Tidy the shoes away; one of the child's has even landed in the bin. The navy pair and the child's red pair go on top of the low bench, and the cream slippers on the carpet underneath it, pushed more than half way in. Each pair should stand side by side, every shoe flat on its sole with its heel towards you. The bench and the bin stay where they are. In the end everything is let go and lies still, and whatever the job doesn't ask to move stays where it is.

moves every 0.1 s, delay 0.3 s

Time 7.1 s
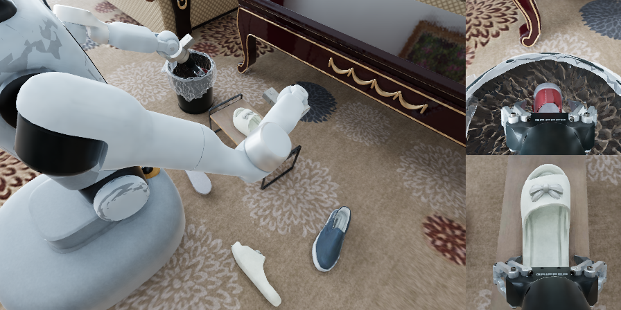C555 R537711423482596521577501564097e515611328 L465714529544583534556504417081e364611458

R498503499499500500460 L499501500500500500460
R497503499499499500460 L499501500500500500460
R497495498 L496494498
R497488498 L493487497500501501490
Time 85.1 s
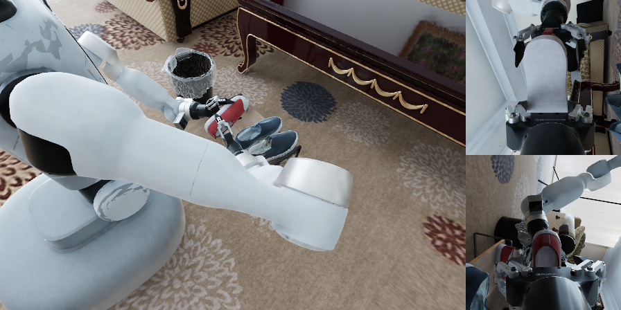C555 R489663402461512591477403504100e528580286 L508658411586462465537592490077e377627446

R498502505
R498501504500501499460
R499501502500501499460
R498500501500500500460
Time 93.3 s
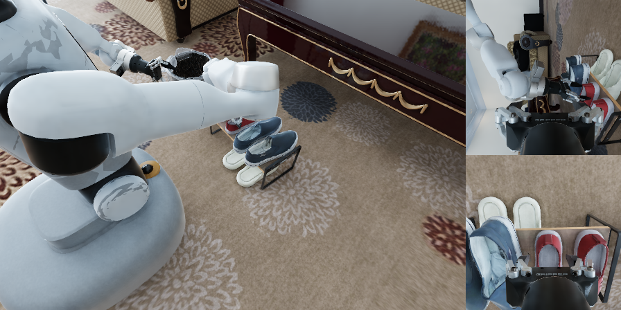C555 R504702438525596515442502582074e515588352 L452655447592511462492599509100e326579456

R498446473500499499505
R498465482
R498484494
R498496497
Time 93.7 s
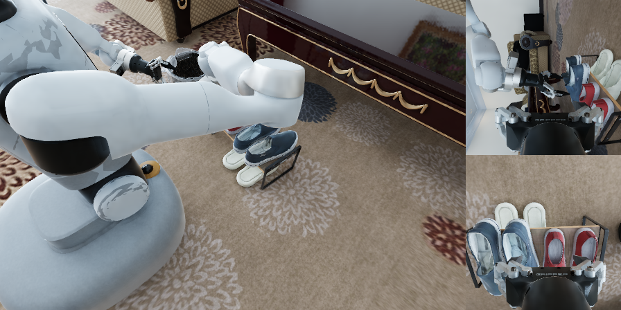C555 R503682428524596516443501582100e523581341 L452655447592511462492599509100e326579456

R501498498
hold
R502499500
R502499500
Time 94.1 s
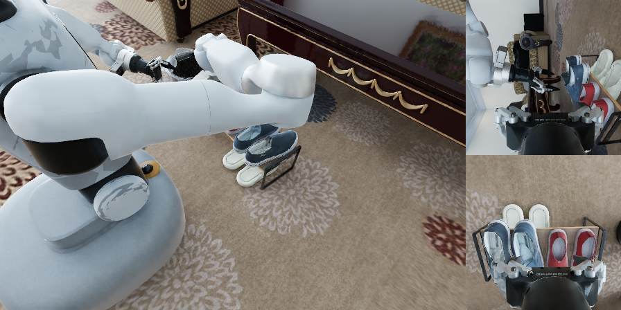C555 R502675425524596516442501582100e526576338 L452655447592511462492599509100e326579456

hold
hold
hold
hold
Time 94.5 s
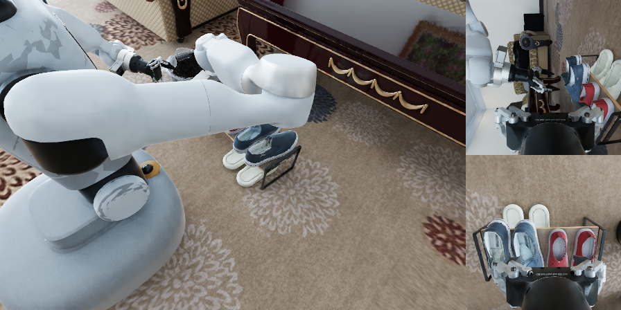C555 R502675425524596516442501582100e526576337 L452655447592511462492599509100e326579456

hold
hold
hold
hold
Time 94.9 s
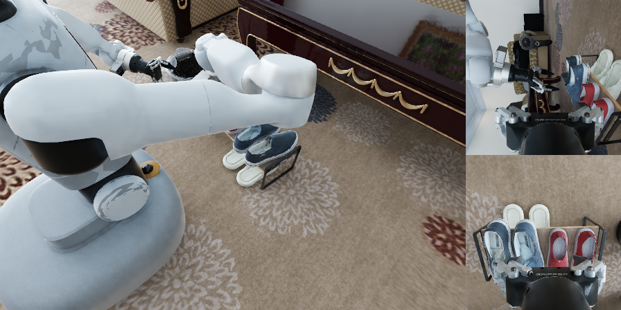C555 R502675425524596516442501582100e526576337 L452655447592511462492599509100e326579456

hold
hold
hold
hold
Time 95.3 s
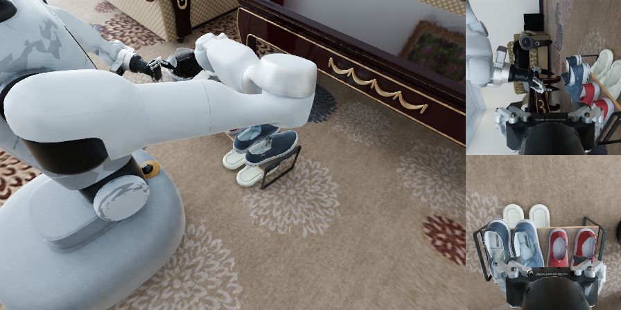C555 R502675425524596516442501582100e526576337 L452655447592511462492599509100e326579456

done
